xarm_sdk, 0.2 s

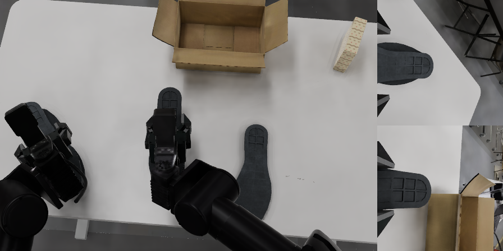R 531 111 87, 83 13 -54, 16 -99 1, 57. L 431 375 129, 51 49 -71, 69 -72 0, 78. Camera 142 6 1094, 36 5 -93, 15 -99 0
right.set_servo_cartesian([530.8, 111.2, 87.5, 179.1, -57.2, 10.1])
right.set_gripper_position(451)
left.set_servo_cartesian([430.9, 375.3, 128.5, -180.0, -44.9, 43.6])
left.set_gripper_position(626)

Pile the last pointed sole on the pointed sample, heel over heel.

right.set_servo_cartesian([528.5, 113.6, 84.6, 179.1, -57.3, 10.4])
right.set_gripper_position(252)
left.set_servo_cartesian([430.9, 375.2, 128.5, -180.0, -44.9, 43.7])
left.set_gripper_position(633)
